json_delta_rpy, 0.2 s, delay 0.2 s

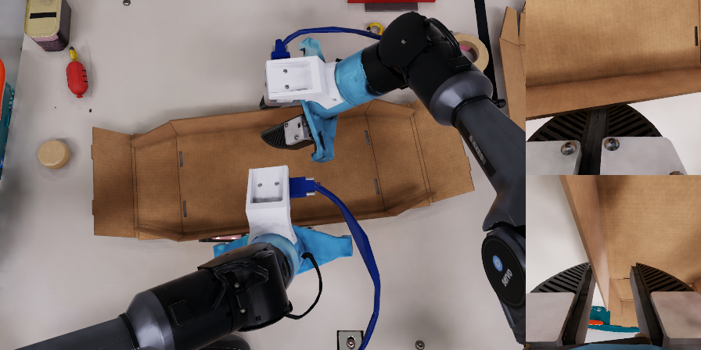R 380 -36 211, -1 63 -78, -99 -9 -6, 33. L 212 -66 201, 32 -22 -92, 2 -97 24, 0. Camera 122 -29 834, 27 1 -96, 0 -100 -1

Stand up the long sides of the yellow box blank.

{"right": {"position": {"x": 6.8, "y": -0.2, "z": -1.5}, "rotation": {"roll": -0.1, "pitch": 0.6, "yaw": 0.1}, "grip": 0.11}, "left": {"position": {"x": -3.5, "y": 11.1, "z": 25.0}, "rotation": {"roll": 0.2, "pitch": -0.1, "yaw": -0.3}}}
